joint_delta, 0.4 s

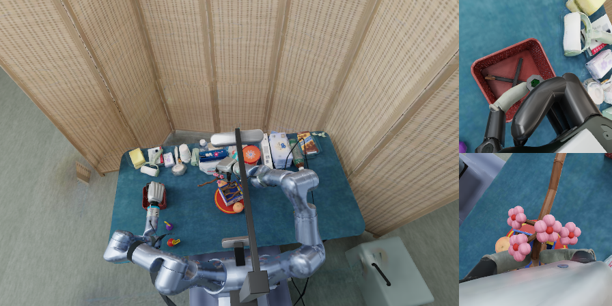R joints 117 -54 -12 -94 -38 7 15, 419 38 264, -35 28 -89, 78 61 -12, 7, tips -7 96 110, -23 112 141, -32 80 99, -43 85 79, -59 88 69. L joints -30 -79 -1 -80 -117 -77 -113, 456 420 125, 43 28 -86, 87 -37 31, 16, tips 12 96 115, 34 118 142, 27 81 76, 46 85 70, 60 86 57. Camera -117 35 1324, 54 -3 -84, -8 -100 -2

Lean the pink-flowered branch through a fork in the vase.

R500501500500499500500493t500500500l500500500 L491415460606418544483484t500500500i500500500l500500500
